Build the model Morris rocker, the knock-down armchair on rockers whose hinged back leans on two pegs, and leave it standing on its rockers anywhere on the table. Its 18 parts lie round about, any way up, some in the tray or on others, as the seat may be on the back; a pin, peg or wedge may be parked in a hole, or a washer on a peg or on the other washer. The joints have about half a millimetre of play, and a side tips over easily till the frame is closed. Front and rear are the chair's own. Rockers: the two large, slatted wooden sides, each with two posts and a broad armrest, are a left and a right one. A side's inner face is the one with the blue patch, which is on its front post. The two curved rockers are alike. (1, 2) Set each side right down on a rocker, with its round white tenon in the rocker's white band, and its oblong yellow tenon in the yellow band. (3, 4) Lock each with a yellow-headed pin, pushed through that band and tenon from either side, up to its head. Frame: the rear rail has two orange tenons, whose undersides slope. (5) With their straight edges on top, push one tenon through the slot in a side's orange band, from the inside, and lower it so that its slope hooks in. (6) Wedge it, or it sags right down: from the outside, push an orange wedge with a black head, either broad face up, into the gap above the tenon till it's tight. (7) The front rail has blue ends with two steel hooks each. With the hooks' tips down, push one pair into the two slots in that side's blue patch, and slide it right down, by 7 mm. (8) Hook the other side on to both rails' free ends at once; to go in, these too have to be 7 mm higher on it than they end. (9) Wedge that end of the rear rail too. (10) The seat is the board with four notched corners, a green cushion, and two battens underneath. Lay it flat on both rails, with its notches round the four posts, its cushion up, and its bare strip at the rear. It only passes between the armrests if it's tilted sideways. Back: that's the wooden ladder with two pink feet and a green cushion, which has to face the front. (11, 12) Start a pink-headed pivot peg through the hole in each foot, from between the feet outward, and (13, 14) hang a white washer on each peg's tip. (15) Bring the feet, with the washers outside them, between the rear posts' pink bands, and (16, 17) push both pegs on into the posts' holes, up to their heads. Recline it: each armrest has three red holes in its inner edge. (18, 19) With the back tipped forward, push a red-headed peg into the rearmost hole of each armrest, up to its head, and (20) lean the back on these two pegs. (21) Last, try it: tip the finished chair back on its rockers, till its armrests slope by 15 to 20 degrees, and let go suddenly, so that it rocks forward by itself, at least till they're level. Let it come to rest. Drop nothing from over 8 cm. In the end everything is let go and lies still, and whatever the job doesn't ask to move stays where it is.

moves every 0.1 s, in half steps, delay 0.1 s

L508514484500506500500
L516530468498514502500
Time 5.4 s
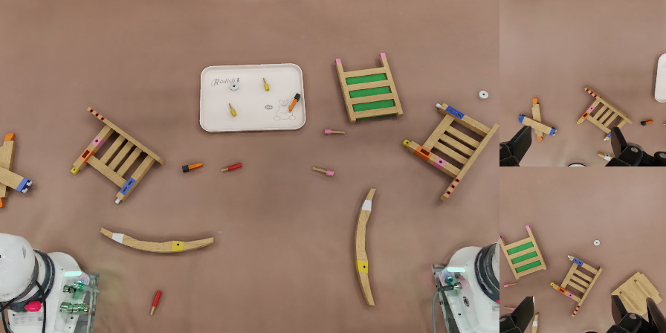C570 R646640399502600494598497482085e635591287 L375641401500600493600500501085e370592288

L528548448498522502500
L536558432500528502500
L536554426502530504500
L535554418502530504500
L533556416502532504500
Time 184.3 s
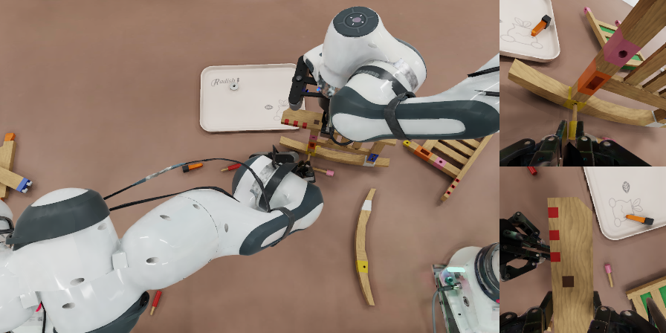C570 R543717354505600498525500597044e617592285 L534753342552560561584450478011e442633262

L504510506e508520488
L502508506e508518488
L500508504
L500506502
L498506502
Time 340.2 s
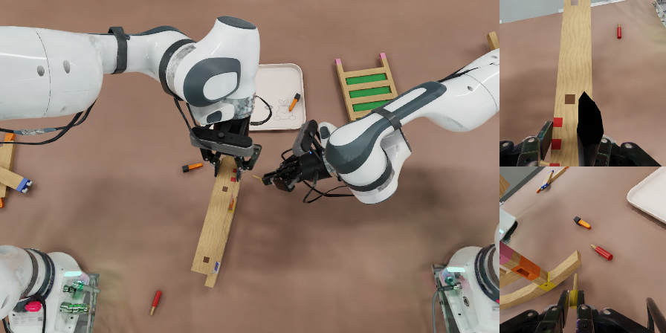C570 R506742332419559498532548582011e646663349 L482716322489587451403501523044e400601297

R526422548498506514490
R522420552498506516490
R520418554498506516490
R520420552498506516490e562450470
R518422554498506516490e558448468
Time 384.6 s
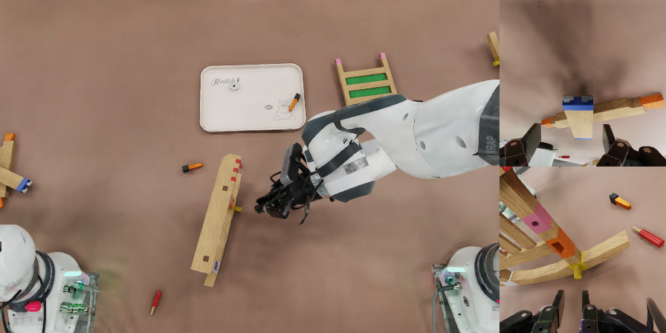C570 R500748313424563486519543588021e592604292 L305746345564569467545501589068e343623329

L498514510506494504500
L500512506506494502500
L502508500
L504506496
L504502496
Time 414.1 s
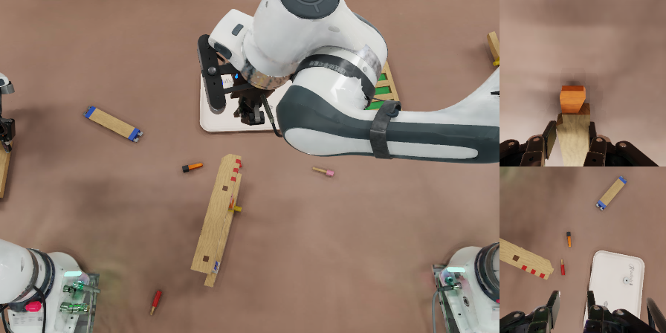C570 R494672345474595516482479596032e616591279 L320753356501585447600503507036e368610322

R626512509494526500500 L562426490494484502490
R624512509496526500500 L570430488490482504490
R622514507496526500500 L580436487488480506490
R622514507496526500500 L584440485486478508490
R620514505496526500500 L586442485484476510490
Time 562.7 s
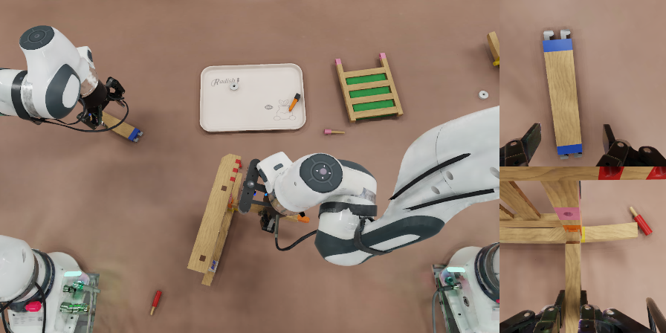C570 R504743309475597507524499597017e597599284 L399747379507600504554493584068e375596300

L468504496492490510500
L468504496492490510500
L466506498492490510500
L468508496492492510500
L474508494492496508500
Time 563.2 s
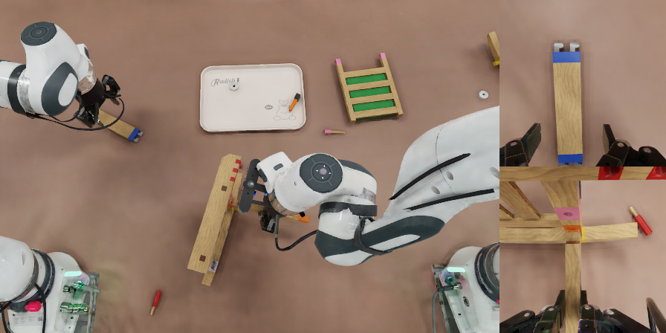C570 R504743309475597507524499597017e597599284 L396746380503600503549496587068e374596300

L480508492494498506500
L484510492494498504500
L484510490494498504500
L484510490494500504500
L486510492494500504500
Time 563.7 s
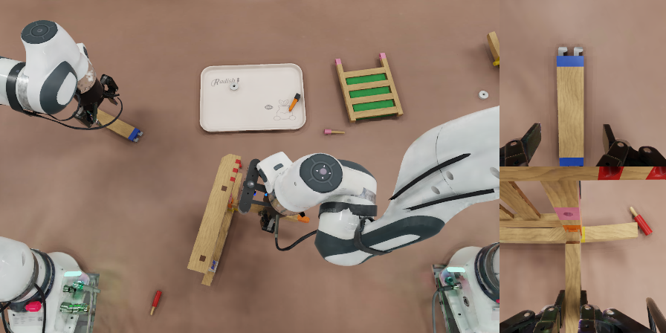C570 R504743309475597507524499597017e597599284 L394746379501600501548498588068e374596300

L492508496
L498506500
L502504502
hold
hold
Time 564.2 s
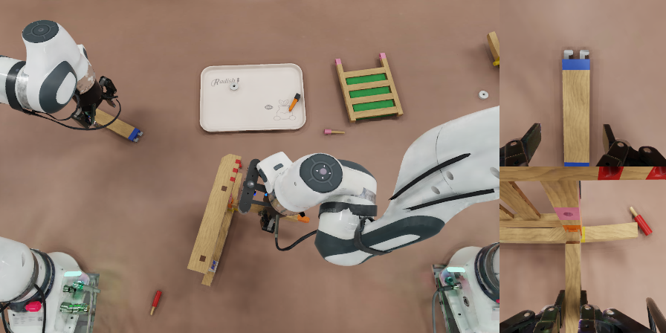C570 R504743309475597507524499597017e597599284 L394747379500600499548501588068e374596301

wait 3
L498506498
L500512498
L500524498
L500534498
L500540502
L502540506
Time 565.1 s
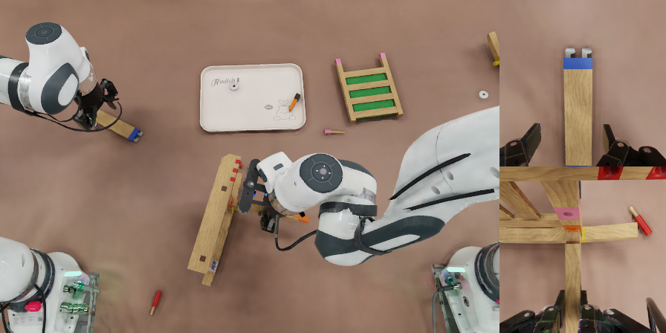C570 R504743309475597507524499597017e597599284 L393751378499600498548502588068e375598304

L504536508
L504530508
L504524510
L504522508506500498500
L502518508506500498500
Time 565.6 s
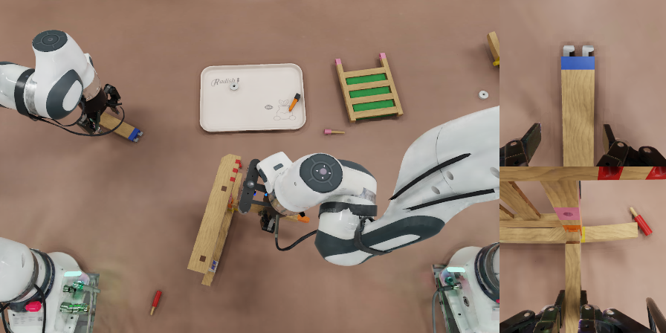C570 R504743309475597507524499597017e597599284 L393756378499600498548502588068e375600308

L502516508
L502514506
L502510506
L504508506
L504504506
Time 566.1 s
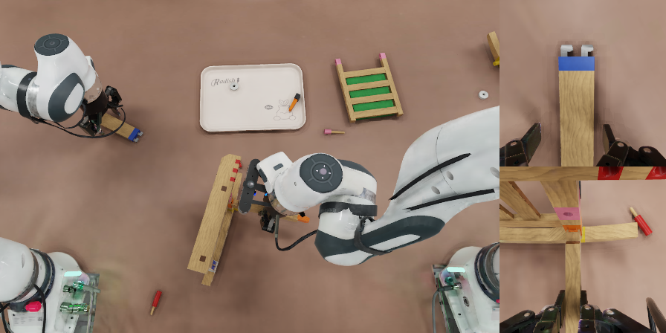C570 R504743309475597507524499597017e597599284 L393758378499600498548502588068e376601310

L504502506
L502502506
L502502506
L500502504
hold
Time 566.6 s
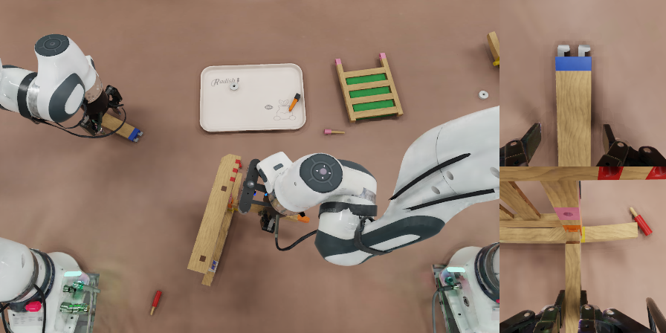C570 R504743309475597507524499597017e597599284 L394758379500600500548500588068e376601310

hold
hold
hold
hold
hold
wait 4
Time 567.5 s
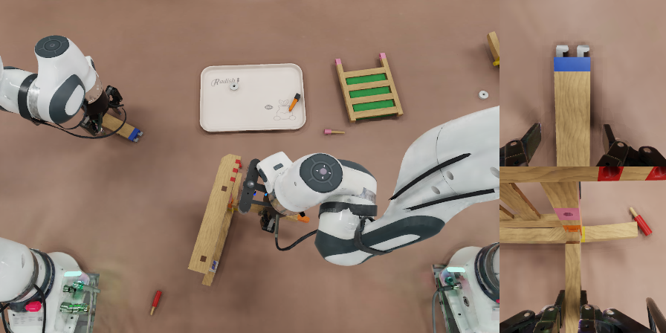C570 R504743309475597507524499597017e597599284 L394759379500600500548500588068e376601311

hold
hold
L500498500500500500460
L500498500500500500460
L500498500500500500460
L500498500500500500460
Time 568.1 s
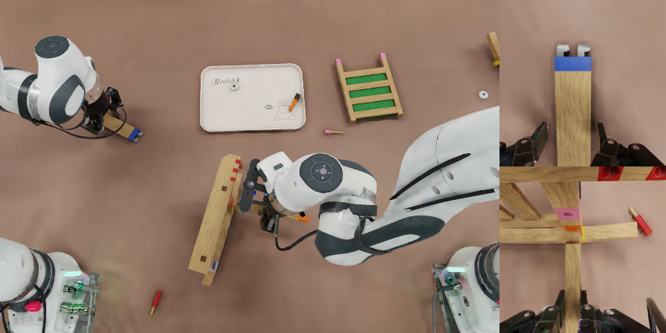C570 R504743309475597507524499597017e597599284 L394759379500600500548500588040e376601311

L500498500500500500460
L500498500500500500462
L500498500500500500462
L500498500500500500462
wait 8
L500494500
R498500500498500502490 L500490498
R500502502 L500478498
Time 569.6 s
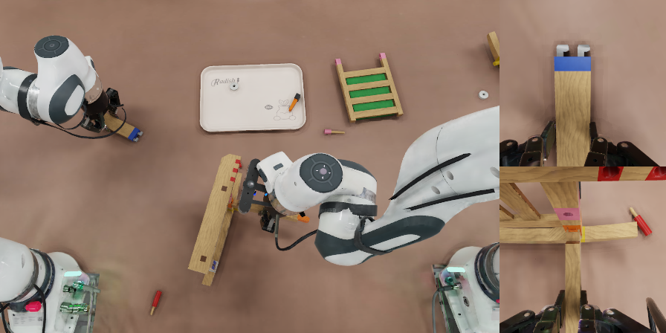C570 R504743309475597507524499597017e597599284 L394758379500600501548500588038e376601310

R500502502496500502490 L500466496
R500504502494500502490 L502446490498502502490
R500504502492500504490 L506428482496506502490
R500506500490500504490 L516416468496512506490
R500508498490500504490 L526410456496520508490
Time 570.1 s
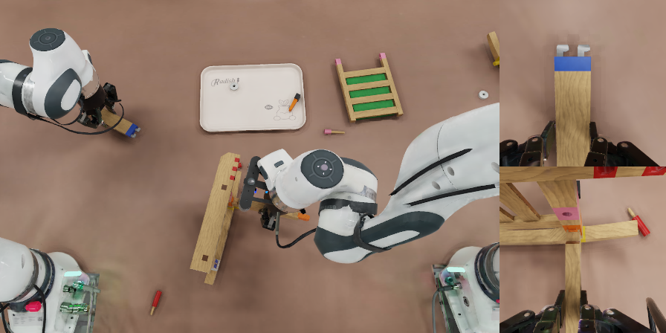C570 R504742310474596505523501597017e598599285 L394750379498600501549500587038e375597303

R500510496490500502490 L528418452496522508490
R500512492490502502490 L530422444494526510490
R498514490490502502490 L528428440494530512490
R496514490490502504490 L528428436494534514490
R496514490492500504490 L520448452496528512490
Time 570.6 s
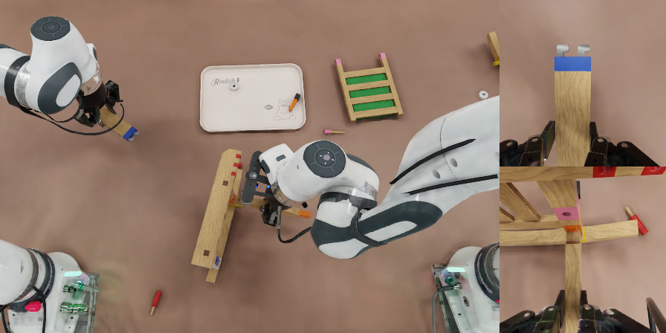C570 R505742311474596503524504597017e599599288 L400735370492600499561506579038e375592287

R496514490492500504490 L520446450496528512490
R496514492490502504490 L520446446496530514490
R496516490490502504490 L524442442494534516490
R496516492490502504490 L530438434494538520490
R494514492490502504490 L532434430494540520490
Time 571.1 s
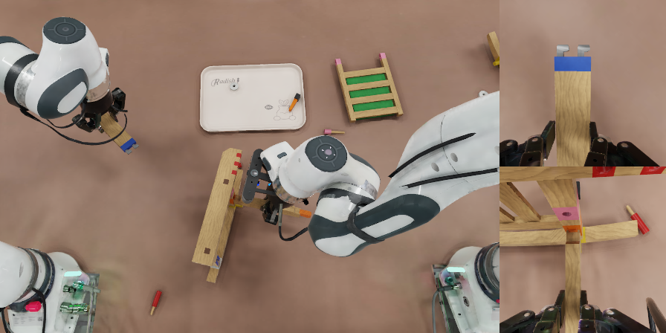C570 R505743312473596500523506597017e599599289 L405726360483599498572513568038e374590274

R494514490490502504490 L528440436496538520490
R494514490490502504490 L528444434496540520490
R494514490490502504490 L528448432496540522490
R492514490492502504490 L526456442496536520490
R492512492492500504490 L530458440496538520490
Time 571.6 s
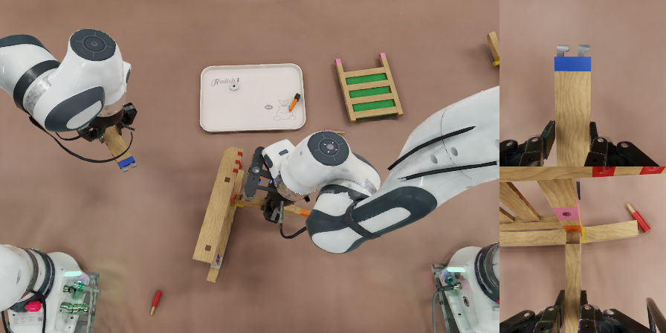C570 R505743312472596497524510597017e600599291 L412716347471596500582525551038e373589262

R492512492494500504490 L532458436496542522490
R492512492494500504490 L526464446496536520490
R492510494 L532462442496538522490
R492508496 L536460440496542524490
R492506496 L532466454496536522490
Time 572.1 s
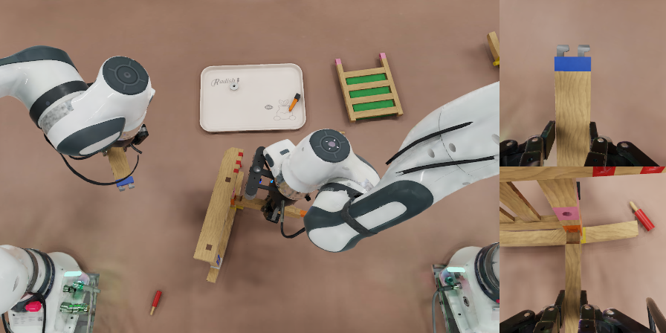C570 R505744311471596495524512596017e600600293 L417711335460592506587536534038e372590255

R494504496 L540462450498538524490
R494504496 L546460448498542526490
R496504498 L542464460498534522490
R498502498 L550462454498538524490
L554460448500540526490
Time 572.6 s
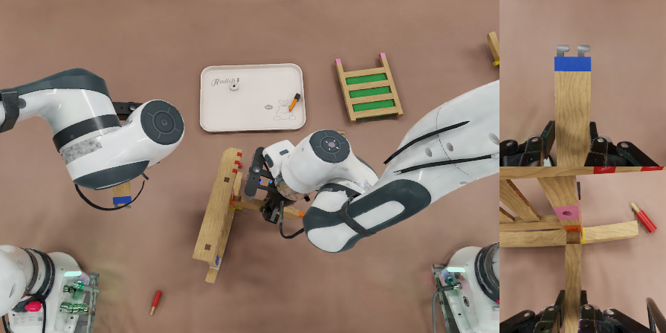C570 R504744311470595495523513596017e599600293 L423706325450585516586547517038e372591251

L546466460498532522490
L554466452498536524490
L560466448500538526490
L554474458498532524490
L562478448498534526490
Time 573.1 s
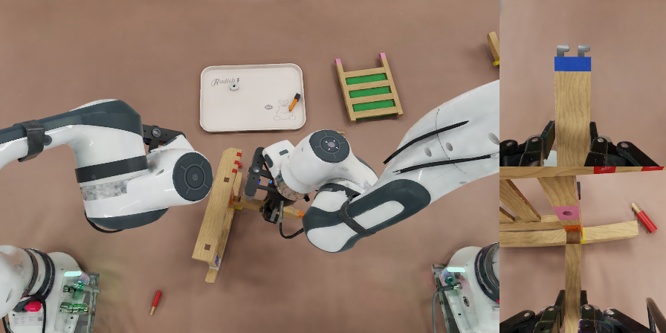C570 R504744311470595495523513596017e599600293 L429700315444577531581559502038e372591249

L568480442498534528490
L562484448496528524490
L570486438498530524490
L574486432502530524490
L570490436502528522490
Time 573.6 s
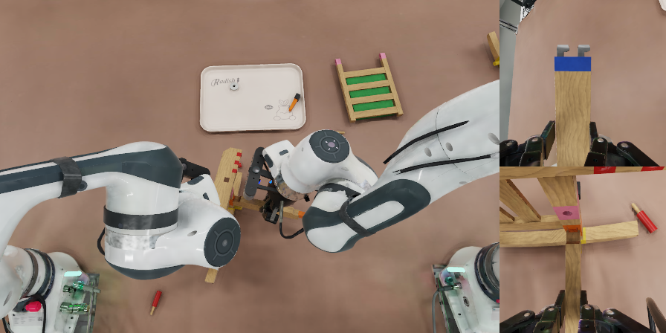C570 R504744311470595495523513596017e599600293 L436696307441566545571570491038e377591252

L574494426502528520490
L575496420502528520490
L575498420502528518490
L577502412502528518490
L579506409502528516490
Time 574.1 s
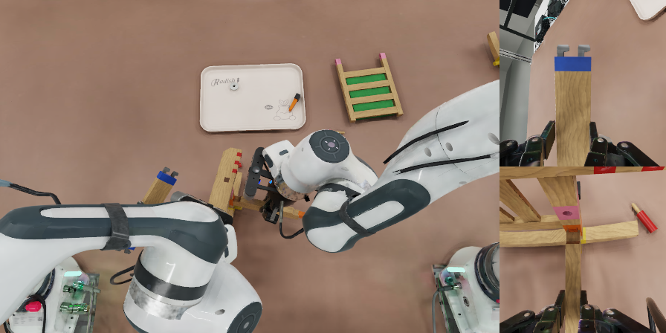C570 R504744311470595495523513596017e599600293 L445694295444555562560578485038e386591260

L579510405502526516490
L564514424498518514490
L564520424498516514490
L566524424498518514490
L573524416502522516490
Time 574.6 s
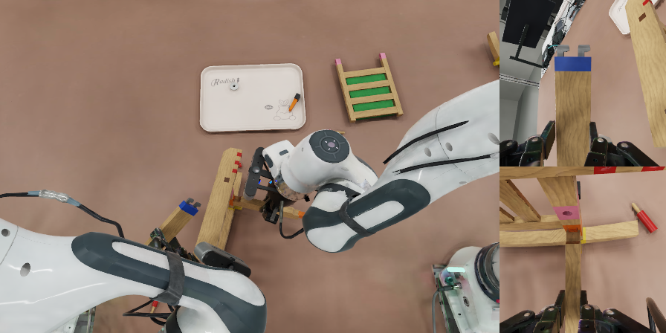C570 R504744311470595495523513596017e599600293 L454694282452546575552584482038e401596270

L579530411504526518490
L581536411506528518490
L577540420506524518490
L578548431508524520490
L580552441510526522490
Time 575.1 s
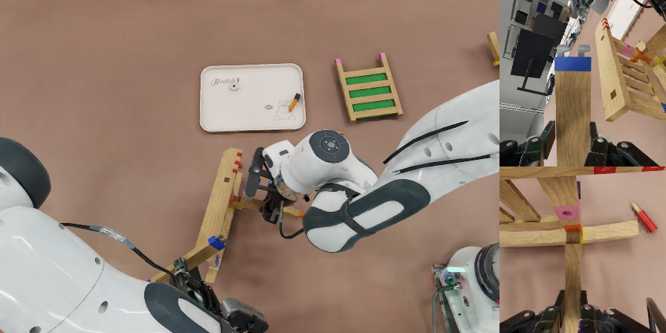C570 R504745311470595495523513596017e599600294 L466698269467535587542589480038e419606271

L570548454508520520490
L572556462508524524490
L576558472508526528490
L566548482504522526490
L566554490506522528490
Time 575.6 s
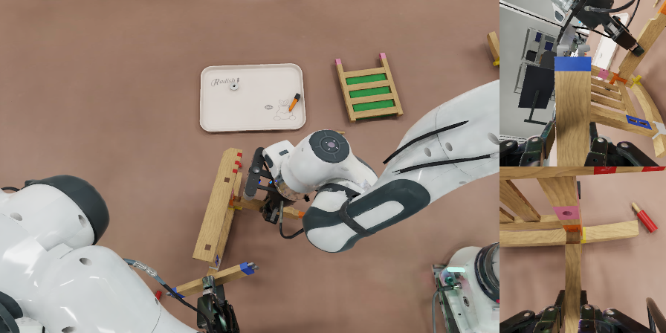C570 R504745311470595495523513596017e599600294 L479706263483524596532593482038e432618265

L570560498508526528490
L560552500506522526490
L558562504506524528490
L564570508506526530490
L558564508504524526490
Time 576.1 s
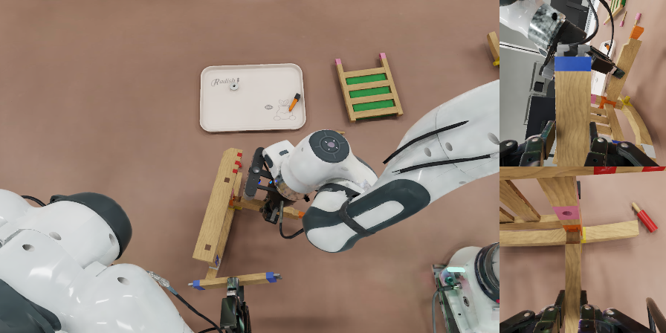C570 R504745311470595494523513596017e599600294 L490714264499515599519597485038e437625262

L558574514504526528490
L558578518504530528490
L550570518504528526490
L538570518504526524490
L530566516502522522490
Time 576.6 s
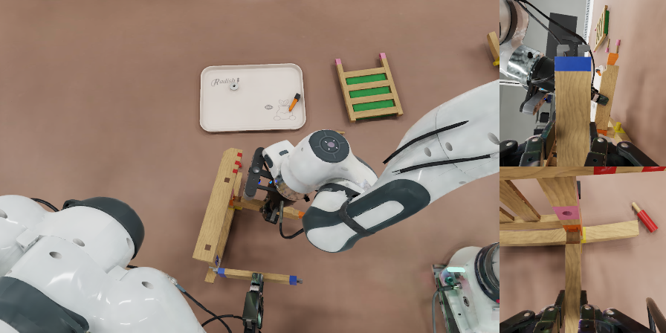C570 R504745311470595494523513596017e599600294 L501723268516511598508599488038e440630262

L526562514502520522490
L516550508500514518490
L506546506500508516490
L500544504500506514490
L498546504498504514490
